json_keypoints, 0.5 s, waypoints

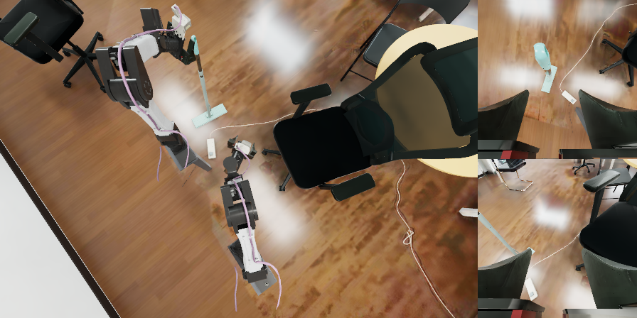R 283 162 886, 85 52 -12, 52 -85 -7, 86. L 275 631 1021, 74 20 -64, 24 -97 -3, 86. Camera 116 -16 1743, 10 14 -99, 83 -56 1
{"right": {"points": [181.1, 99.5, 901.1, 255.2, 207.2, 890.1, 309.9, 116.6, 882.5]}, "left": {"points": [186.1, 606.7, 1097.5, 287.5, 579.2, 1018.9, 262.5, 682.5, 1022.3]}}

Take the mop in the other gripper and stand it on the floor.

{"right": {"points": [181.1, 99.4, 901.1, 255.0, 207.5, 890.2, 310.1, 116.2, 882.6]}, "left": {"points": [184.1, 607.3, 1115.9, 287.3, 583.0, 1038.5, 263.2, 686.4, 1047.2]}}
